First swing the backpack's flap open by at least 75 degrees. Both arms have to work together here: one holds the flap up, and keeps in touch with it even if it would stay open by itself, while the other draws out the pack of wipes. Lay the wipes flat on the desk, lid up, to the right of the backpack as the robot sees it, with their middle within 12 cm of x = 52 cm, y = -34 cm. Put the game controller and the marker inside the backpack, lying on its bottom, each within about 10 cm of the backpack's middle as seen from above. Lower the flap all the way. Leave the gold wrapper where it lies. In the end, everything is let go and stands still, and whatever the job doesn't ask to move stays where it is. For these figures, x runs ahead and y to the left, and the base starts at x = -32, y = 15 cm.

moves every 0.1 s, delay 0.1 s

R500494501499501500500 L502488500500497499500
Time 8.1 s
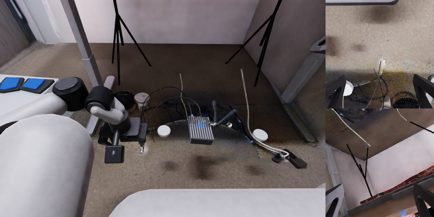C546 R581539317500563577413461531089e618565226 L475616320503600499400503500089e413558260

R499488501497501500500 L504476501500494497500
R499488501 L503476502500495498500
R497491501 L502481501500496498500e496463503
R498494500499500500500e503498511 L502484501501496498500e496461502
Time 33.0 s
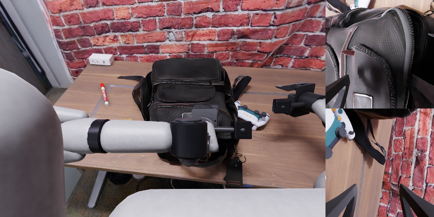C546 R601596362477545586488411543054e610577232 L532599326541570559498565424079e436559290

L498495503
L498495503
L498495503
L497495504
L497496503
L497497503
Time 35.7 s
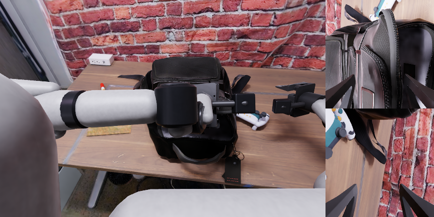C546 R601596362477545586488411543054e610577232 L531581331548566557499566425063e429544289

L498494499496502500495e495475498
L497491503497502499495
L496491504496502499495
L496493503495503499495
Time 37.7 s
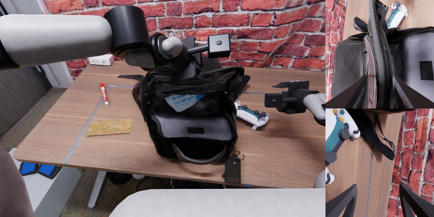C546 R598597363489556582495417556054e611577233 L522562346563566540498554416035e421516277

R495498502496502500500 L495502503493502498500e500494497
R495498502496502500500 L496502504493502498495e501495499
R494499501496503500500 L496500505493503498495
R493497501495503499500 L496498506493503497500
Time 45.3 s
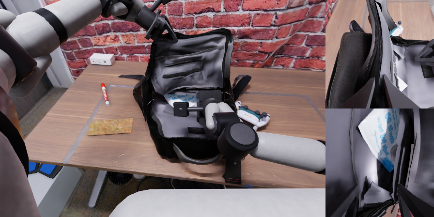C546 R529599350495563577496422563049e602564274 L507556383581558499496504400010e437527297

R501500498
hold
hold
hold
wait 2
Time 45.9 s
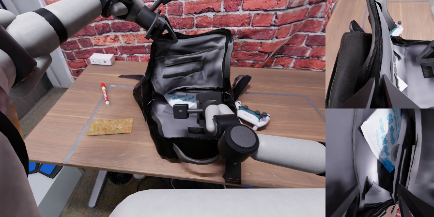C546 R529599349495563578495422562049e602565273 L507556383581558499496504400010e437527297

L500502500
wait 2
R503505507506498501500 L501502499
R507511514510495502500 L501502499
R513523516511495502500
R514529516512494502500
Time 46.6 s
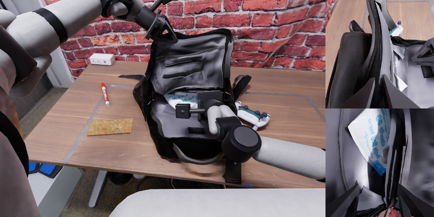C546 R530599354489552585494414551049e603569268 L508556383581558499496504400010e437527297

R511529517510496502495
R508525516506498501495e496510496
R503513510503499501500e497502503
R500505512503500501495
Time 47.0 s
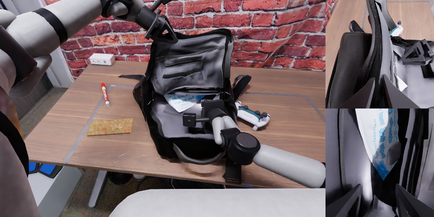C546 R535611360484540590492409540044e604575262 L508556383581558499496504400010e437527297

R499502515503500501495
R501506515502500501495
R500505511
R499505509501501501495
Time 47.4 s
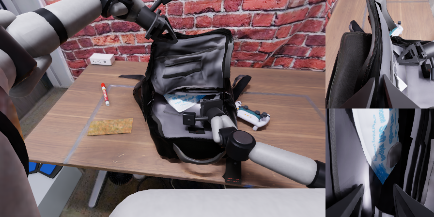C546 R535612365483537591492407536037e602577264 L508556383581558499496504400010e437527297

R499505507501501501495
R499504507
R500504507
R500504507501500501500
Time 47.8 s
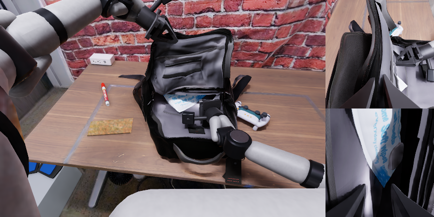C546 R535614368483535592493406535032e600579264 L508556383581558499496504400010e437527297

R500502506
R500503503
R499502501
hold
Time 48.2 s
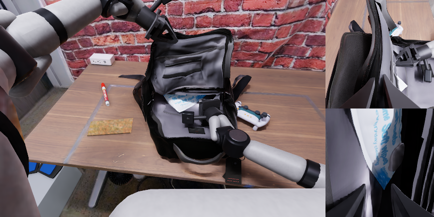C546 R535615369482534592493406533032e599580265 L508556383581558499496504400010e437527297

hold
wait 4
R501500500
R502501500500501499500
R502504500
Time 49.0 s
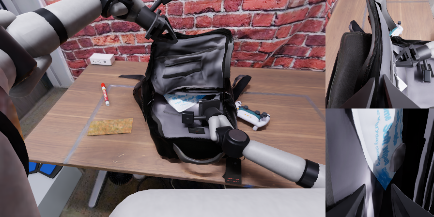C546 R535615369483534592494406534032e599580265 L508556382581558499496504400010e437527297

R501505500
R500504500
R501506499
R501508499
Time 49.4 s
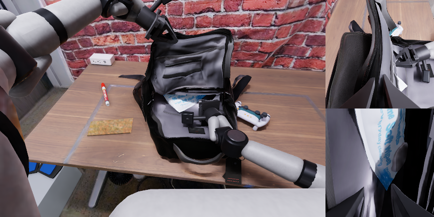C546 R535616370483534593494406533032e598581265 L508556382581558499496504400010e437527297

R502511498
R503513497
R503514496
R502515496
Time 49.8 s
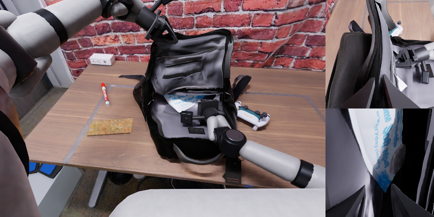C546 R534616371483532593495405532032e597582265 L508556382581558499495504400010e437527297

R503517496
R503518495497501499500
R505518494497501499500
R505519494497501498500
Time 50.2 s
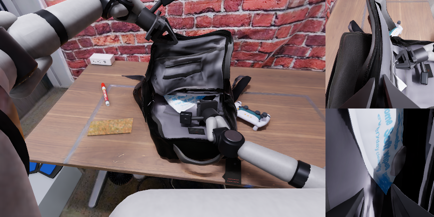C546 R533617371483532593496405531032e596583265 L508557382581558498495504400010e437527297

R505520494497501498500
R505522493497501498500 L499498501
R505522493497500498500 L499497501
R505520495497500498500 L500497501
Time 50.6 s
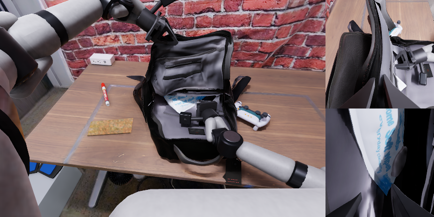C546 R533618372483531594496405530032e595584265 L508558382581558498495503400010e437527297

R500500500500500500500 L500496501
R500500500 L500495501
L500496501
R501502499 L500497500
R501499497498500499500 L500498500
R501495495496501498500 L500497500
R499489493495501498500 L499498500
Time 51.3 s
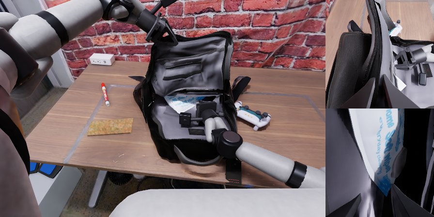C546 R533619371483532593495405532032e595583266 L508558382581558498495503400010e437527297

R497484494495501498500 L500498500
R498486496497501498500 L499498500
R497489497499500498500 L499498500
R498494496498500498500
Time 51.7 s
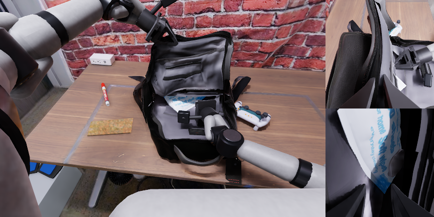C546 R531616368485539591494408538032e597581266 L508558382581558498495503400010e437527297

R497493497 L499498501
R499492500
R500495500
R501496500
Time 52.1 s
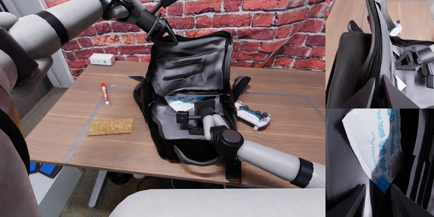C546 R530615367485540590494408539032e597580267 L508558382581558498495503400010e437527297

R501496501
R501496501
R501496501
R500496501
R500498500
hold
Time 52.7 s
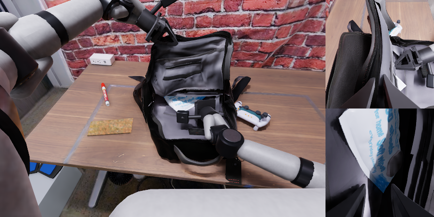C546 R531614368485540591493408539032e597580267 L508558382581558498495503400010e437527297

hold
R500502500499501500500
R500504500
R500504500
R500505500
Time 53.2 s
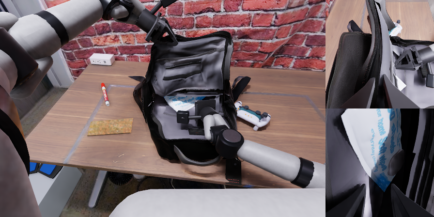C546 R531615367486541590493409540032e597580267 L508558382581558498495503400010e437527297

R500506500
R499507500
R498507499
R498506500
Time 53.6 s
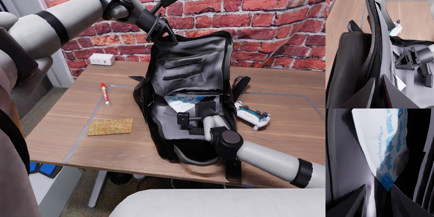C546 R532618367487541590493409541032e597580267 L508558382581559498495503400010e437527297

R498506500
R498506500
R498506500
R499506500
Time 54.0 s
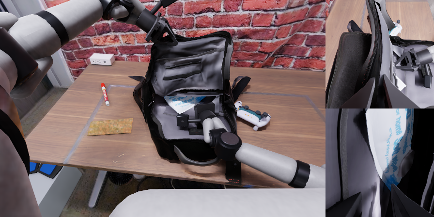C546 R531620367486541590493409541032e596581266 L508558382581559498495503400010e437527297

R499507500
R499509499
R500500500500500500500
R500500500
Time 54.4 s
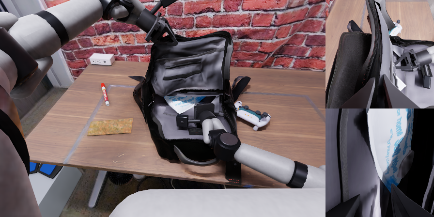C546 R531620368486539591493408539032e596582266 L508558382581559498495503400010e437527297

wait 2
R499500502
R499499505
R498499514
R497499520501500500500
R496500519
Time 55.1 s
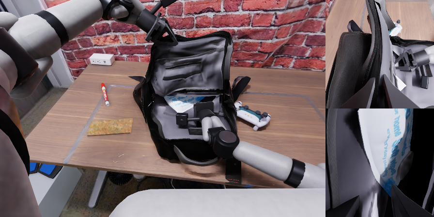C546 R531620372487539591492408538032e594583268 L508558382581559498495503400010e437527297

R496500510
R497499509
R497499510
R498499510
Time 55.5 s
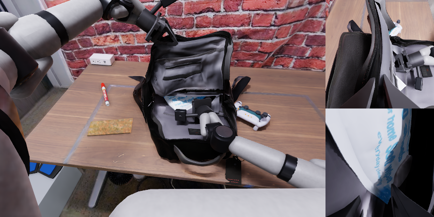C546 R530620376487539591492408538032e592583270 L508558382581559498495503400010e437527297

R497500506
R498500506
R498499507
R498499508501500501500
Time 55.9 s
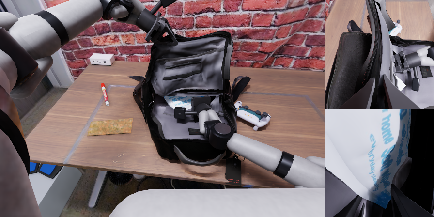C546 R530620378487539591492408538032e591584272 L508558382581559498495503400010e437527297

R498500508
R498500506
R499500503500500501469
R499500501500500501469
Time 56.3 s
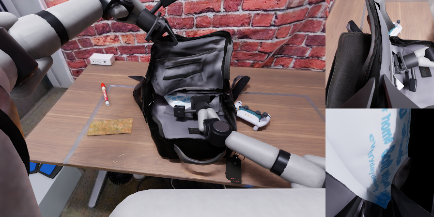C546 R530619381487537592493407537023e589584273 L508558382581559498495503400010e437527297

R498501500499500500478
R498503499499499500482
R498505498498499501485
R498505498498500501486
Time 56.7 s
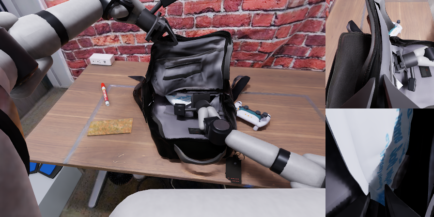C546 R530618382487536592493407535015e589584273 L508558382581559498495503400010e437527297

R499505498498500500487
R500505498498500500487
R500504498
R500504498
R500504498
R500504498
R500504498
R500504498
R500504498
R500504498
R497503491498503500490
R495503484498505501490
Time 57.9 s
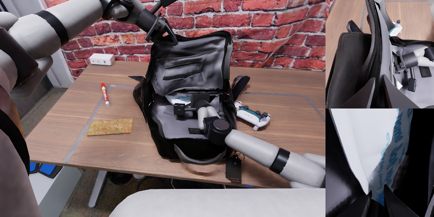C546 R529618381487536592493407536014e589584273 L508558382581559498495503400010e437527297

R493503478497510501490
R493502476497514501490
R494502476497517501490
R493501477497518501490
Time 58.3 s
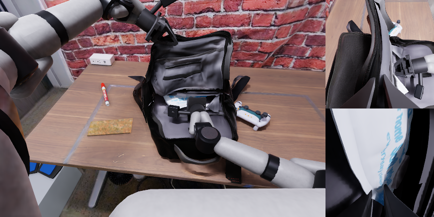C546 R526617374501538593500407538013e584587273 L508558382581559498495503400010e437527297

R494501480497517501490
R496500483497516501490
R499501490497510500514
R501501497498504500513
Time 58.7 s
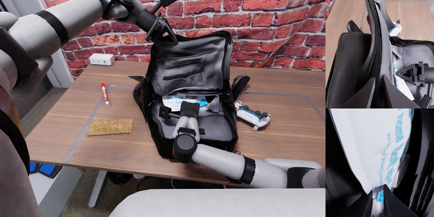C546 R523617365522541589510409540014e574590276 L508558382581559498495503400010e437527297

R503500501499501500511e499503496
R503487505505501500500e499503496
R503489504504501500500
R502488505504501500500
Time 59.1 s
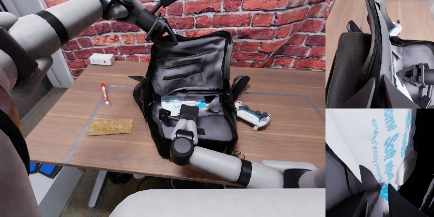C546 R524621364523545587510411544024e573591276 L508558382581559498495503400010e437527297

R500491499502498500507
R499494493501496500507
R503495490500491500507
R507494491500487500500e531497479
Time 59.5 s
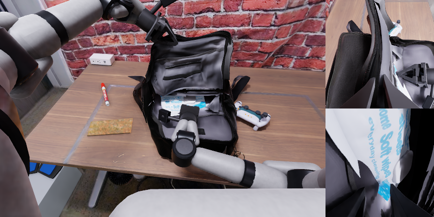C546 R523619362518544588509410543031e576590275 L508558382581559498495503400010e437527297

R516494497500487499509e536495475
R520498500500488499507
R518498502500490499500
R513498501501493499500
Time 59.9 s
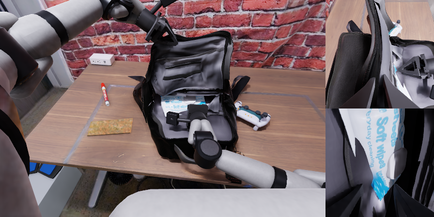C546 R528616362500544590501410544039e589587267 L508558382581559498495503400010e437527297

R510498501501494499506
R508496501501494500506
R509496502501495500500
R508496502501495500500
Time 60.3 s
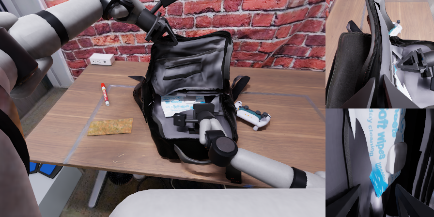C546 R531616362493544589497410544044e595584264 L508558382581559498495503400010e437527297

R507497501501495499500
R507497501502495499500
R504497501501497500500
R503497500
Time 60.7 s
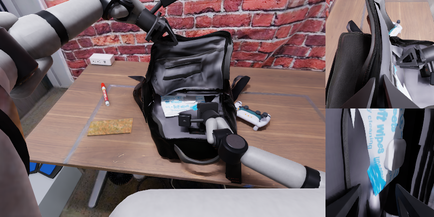C546 R534616363487544589494410543044e599582262 L508558382581559498495503400010e437527297

R500497500
hold
hold
hold
hold
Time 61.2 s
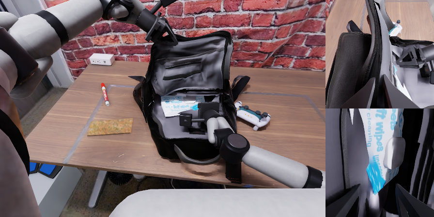C546 R533616363487544589494410543044e599581262 L508558382581559498495503400010e437527297

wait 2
R497499499
R495499498501500499500
R494499498
R496502499
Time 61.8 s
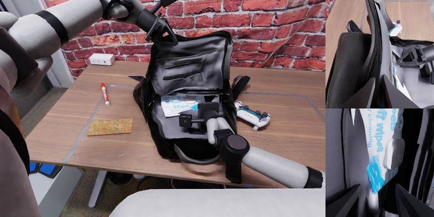C546 R532616362487543589493410542044e599581262 L508558382581559498495503400010e437527297

R499503501
R501505501
R500505500
R499506500
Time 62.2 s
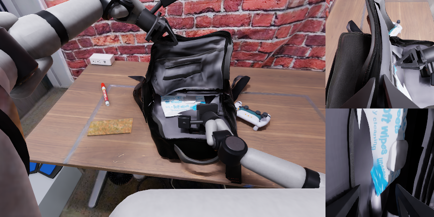C546 R533618362487543589493410543044e598582262 L508558382581559498495503400010e437527297

R498505500
R499504500
R499505501
R499507500
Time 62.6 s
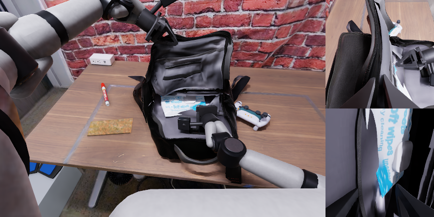C546 R532619362487542590493409542044e598583261 L508558382581559498495503400010e437527297

R500500500
R500500500500500500500
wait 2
R499499503
R499497505
R498498514502500500500
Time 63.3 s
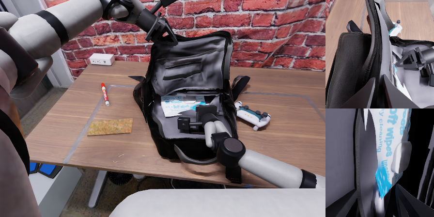C546 R532619363487542590493409541044e597584262 L508558382581559498495503400010e437527297

R497499520503500500500
R497499520
R498499511
R498499509501500501500
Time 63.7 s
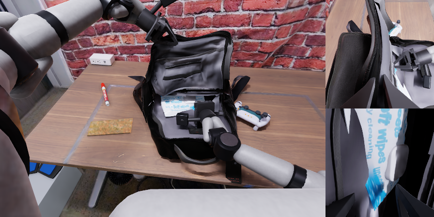C546 R531618369487539591493408539044e594585264 L508558382581559498495503400010e437527297

R498499510
R498499511
R499499507
R499499506
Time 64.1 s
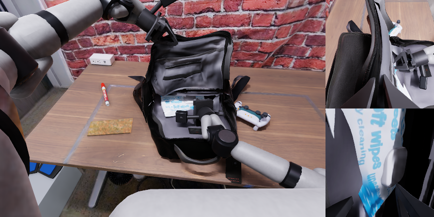C546 R531618372487538591494408538044e593586266 L508558382581559498495503400010e437527297

R499499507
R499499509501500500500
R499498509
R499499507
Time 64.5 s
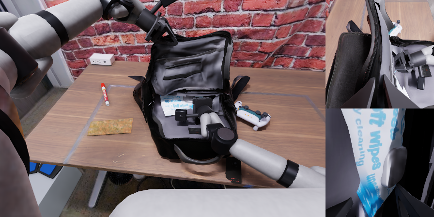C546 R530618374486538592493407537044e592586267 L508558382581559498495503400010e437527297

R500499504500501500460
R500499503500501500460
R499499502500500500467
R501502500499500500471
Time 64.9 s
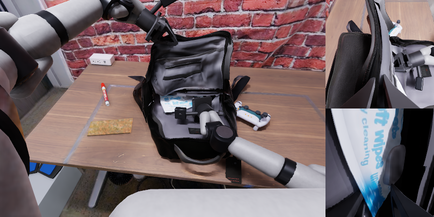C546 R530617376487536592494407535029e591586268 L508558382581559498495503400010e437527297

R502503500499500500472
R500502500499500500478
R499501499499500500484
R500501499499500500485
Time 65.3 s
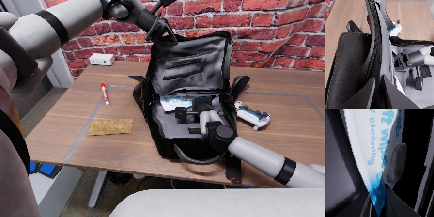C546 R530617376487536592494407536015e591586267 L508558382581559498495503400010e437527297

R500501499500500500486
R500501500500500500486
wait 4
R501498490
R502495481502500501490
R501492471
R503491469
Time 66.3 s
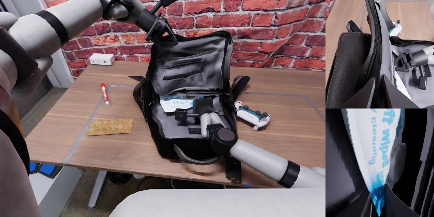C546 R530617371486535593495406535014e593586265 L508558382581559498495503400010e437527297

R502488467499501500490
R503487467497501500490
R501483467496500500490
R502478468497501499490
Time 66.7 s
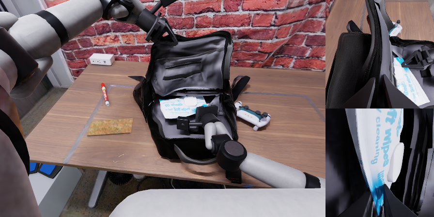C546 R531613356487540591496408539012e600581259 L508558382581559498495503400010e437527297

R501471469
R501463471500500500490
R505450477
R509440483504501500492
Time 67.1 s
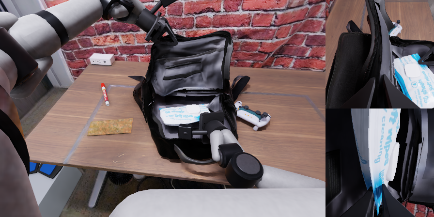C546 R531607340487549586496413549009e605568260 L508558382581559498495503400010e437527297

R516428497508501498493
R520419503510501497493e503384523
R513437503509501498493e500419508
R507455506508501499493e499457500
